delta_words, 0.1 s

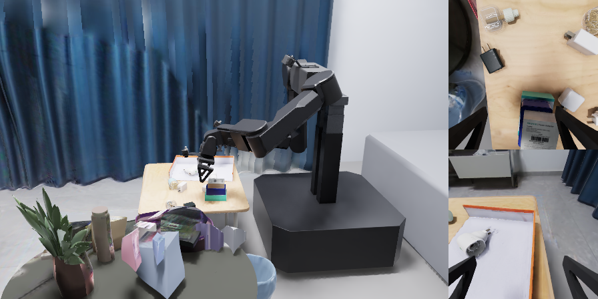R -84 717 2016, -92 39 -10, -9 3 100, 99. L -94 710 1613, -23 97 -8, -7 7 99, 79. Camera 824, 0 34 94, 100 0 0

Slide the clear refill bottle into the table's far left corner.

L left 28 down 9 near 13 tipnear 1 ccw 5 tipleft 7 open 1
